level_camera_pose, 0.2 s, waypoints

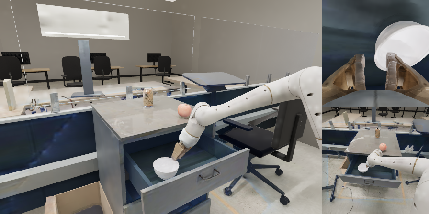R 84 500 800, -41 91 9, -64 -22 -73, 35. Camera 350, 0 28 96, 100 -1 0
R521625450459591509436478427035

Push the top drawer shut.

R524618449459591508436477427036
